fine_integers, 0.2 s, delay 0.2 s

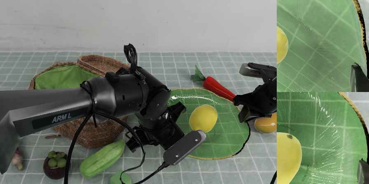R 415 -261 76, 25 23 -94, 7 -97 -22, 7. L 344 -37 82, 30 -21 -93, -49 80 -34, 6. Camera 13 23 526, 74 -1 -67, -1 -100 1
41525,-26078,7647,-28911,-644,-3741,650,34370,-3706,8213,-8219,27539,-4341,639

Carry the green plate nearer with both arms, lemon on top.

39082,-26660,6584,-29008,-989,-4226,0,31979,-4342,6826,-8022,27326,-4615,0
